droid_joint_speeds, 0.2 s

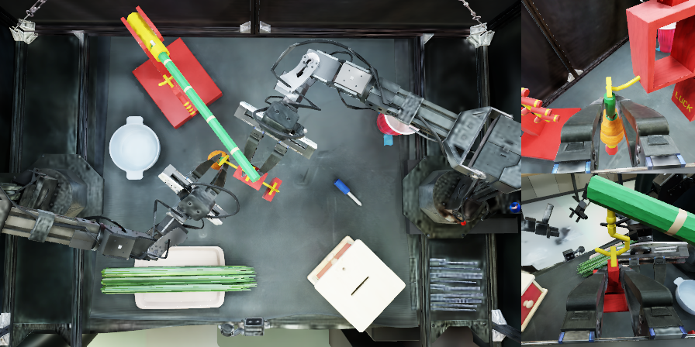R joints -31 15 -3 74 86 -103, 38 7 301, -83 48 -28, 50 87 1, 12. L joints -20 0 39 88 65 -113, 71 67 204, 76 -59 -28, -65 -72 -24, 11. Camera -6 4 1005, 6 -2 -100, 0 -100 2

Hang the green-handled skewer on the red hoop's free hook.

[0.00, 0.00, 0.00, 0.00, 0.00, 0.00, 1.00, -0.01, 0.08, -0.04, 0.02, 0.01, -0.09, 1.00]
